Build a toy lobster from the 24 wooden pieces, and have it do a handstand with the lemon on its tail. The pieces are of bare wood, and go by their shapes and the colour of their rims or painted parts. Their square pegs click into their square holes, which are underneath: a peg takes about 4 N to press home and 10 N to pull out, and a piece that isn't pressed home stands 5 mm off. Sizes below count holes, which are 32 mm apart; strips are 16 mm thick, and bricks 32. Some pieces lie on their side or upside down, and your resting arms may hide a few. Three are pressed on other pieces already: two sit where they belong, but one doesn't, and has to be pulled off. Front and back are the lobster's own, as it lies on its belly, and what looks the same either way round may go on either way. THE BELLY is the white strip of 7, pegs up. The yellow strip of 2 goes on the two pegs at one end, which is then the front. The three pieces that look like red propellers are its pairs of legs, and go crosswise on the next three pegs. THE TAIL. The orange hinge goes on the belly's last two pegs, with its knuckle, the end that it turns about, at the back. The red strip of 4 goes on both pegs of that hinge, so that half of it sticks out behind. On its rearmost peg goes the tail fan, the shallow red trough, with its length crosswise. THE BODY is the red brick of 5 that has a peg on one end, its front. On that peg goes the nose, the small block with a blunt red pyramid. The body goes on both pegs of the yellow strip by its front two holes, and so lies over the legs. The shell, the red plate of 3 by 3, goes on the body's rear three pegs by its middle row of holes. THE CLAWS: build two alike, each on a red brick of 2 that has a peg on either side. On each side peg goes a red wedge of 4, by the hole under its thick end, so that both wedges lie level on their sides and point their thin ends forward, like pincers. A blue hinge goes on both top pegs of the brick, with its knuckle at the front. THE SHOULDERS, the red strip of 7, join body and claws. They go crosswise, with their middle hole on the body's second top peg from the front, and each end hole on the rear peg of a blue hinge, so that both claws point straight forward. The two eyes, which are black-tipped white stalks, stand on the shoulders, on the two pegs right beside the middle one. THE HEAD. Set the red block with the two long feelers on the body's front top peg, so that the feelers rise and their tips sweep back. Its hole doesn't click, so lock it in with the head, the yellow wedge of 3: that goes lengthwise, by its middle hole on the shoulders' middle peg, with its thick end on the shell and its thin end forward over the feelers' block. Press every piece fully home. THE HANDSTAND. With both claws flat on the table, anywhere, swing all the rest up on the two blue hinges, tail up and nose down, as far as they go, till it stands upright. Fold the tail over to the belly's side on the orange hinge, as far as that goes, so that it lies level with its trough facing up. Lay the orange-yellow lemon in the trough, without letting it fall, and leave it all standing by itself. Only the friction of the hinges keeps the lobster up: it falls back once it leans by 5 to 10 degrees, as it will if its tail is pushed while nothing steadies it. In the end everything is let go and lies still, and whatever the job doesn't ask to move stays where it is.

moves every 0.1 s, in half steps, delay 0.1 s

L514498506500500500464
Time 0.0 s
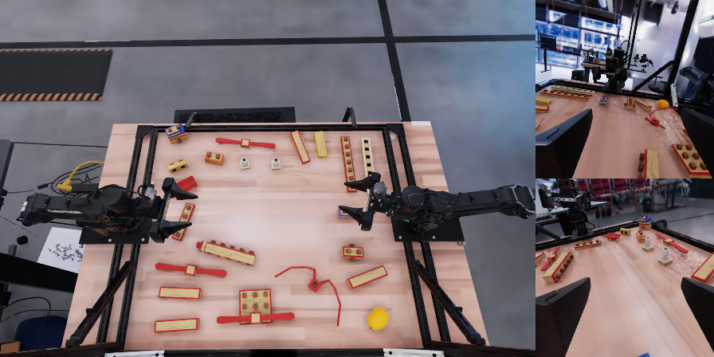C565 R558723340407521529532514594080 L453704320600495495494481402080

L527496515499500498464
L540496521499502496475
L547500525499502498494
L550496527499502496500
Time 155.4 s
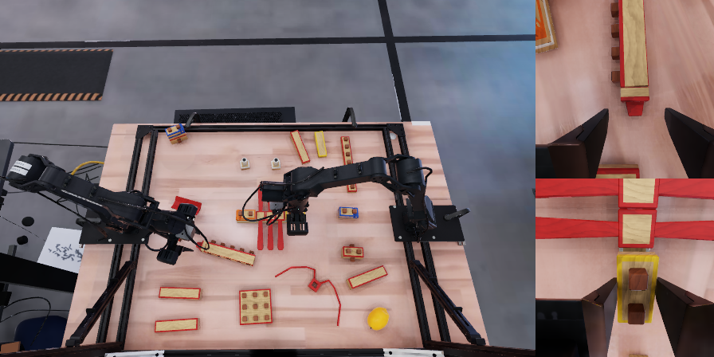C565 R524746332499600499498501600031 L447744308547587487473501404050

hold
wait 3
R498502499
R498506499499502502490
R499510498
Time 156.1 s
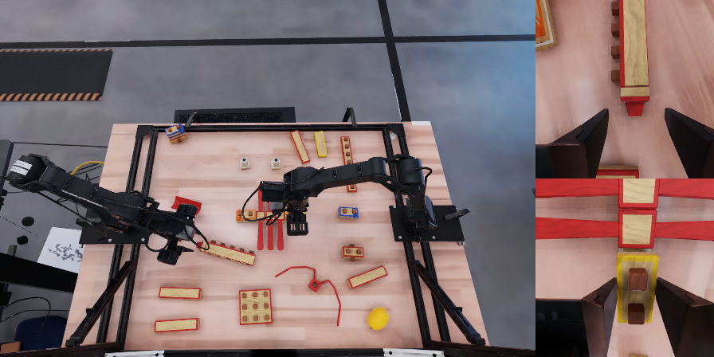C565 R524746332499600499498501600031 L447744308548587487474500404050

R500510500
R500508500
R502508499
R500508500
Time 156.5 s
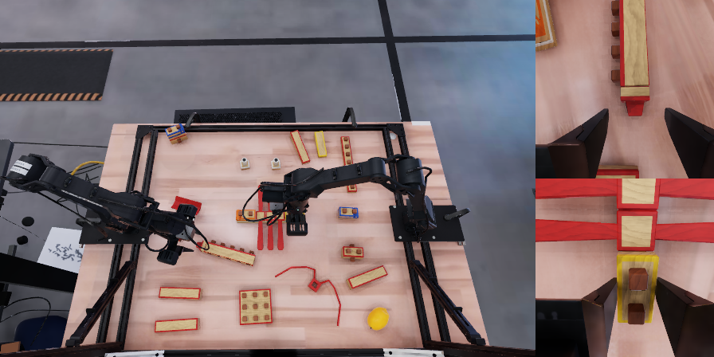C565 R524748332498600499498501600031 L447744308548587487474500404050

R500508500
R500508500
R500510500
R500510500
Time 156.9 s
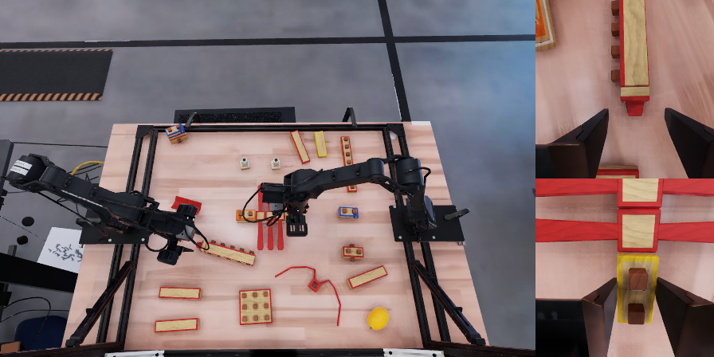C565 R524750332498600499498501600031 L447744308548587487474500404050

R502508499
R502510501501500496490
R504512499
R502510499
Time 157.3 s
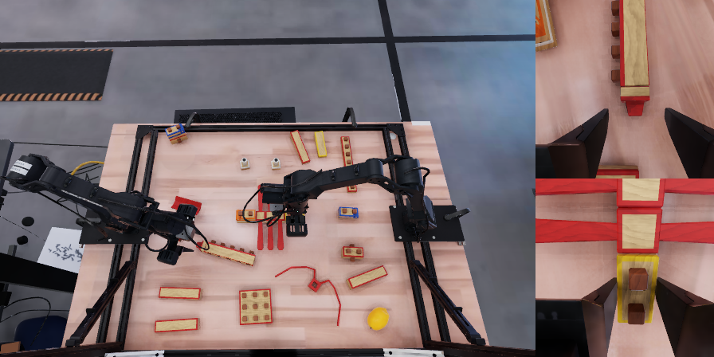C565 R524750332499600499498501600031 L447744308548587487474500404050

R504512501
R506512500499502496490
R506514500
R506512498
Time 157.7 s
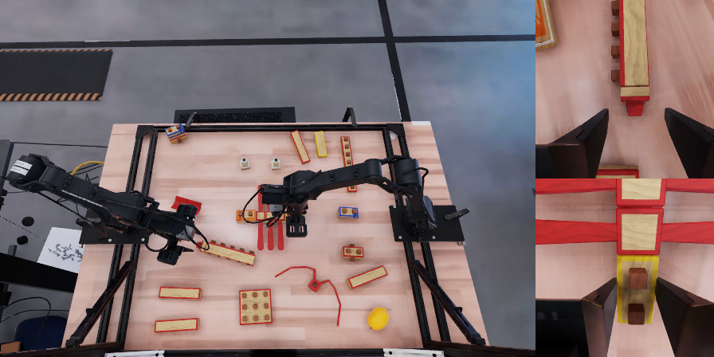C565 R524751332499600499499501600031 L447744308548587487474500404050

R508516500501500496490
R510518499500500494490
R500500500500500500490
R500500500
R502506499
R504508501
R504500499499500498520
R502494499500500500520
